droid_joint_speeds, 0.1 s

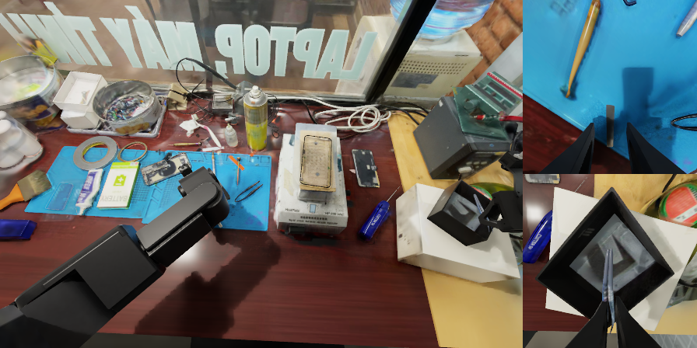R joints 18 71 10 -114 -69 -26 63, 374 -431 176, 14 -1 -99, 0 -100 1, 7. L joints 16 -17 -49 90 34 84 -74, 443 165 36, 7 6 -100, 62 -79 0, 31. Torso joints 20. Base. Camera 218 24 630, 49 0 -87, 1 -100 0

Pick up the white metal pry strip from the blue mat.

[-0.27, -0.11, 0.15, 0.12, 0.17, 0.00, 0.19, 1.00, -0.06, 0.05, 0.15, -0.05, 0.12, -0.28, 0.20, 0.68, 0.000, 0.000, 0.000, 0.00]
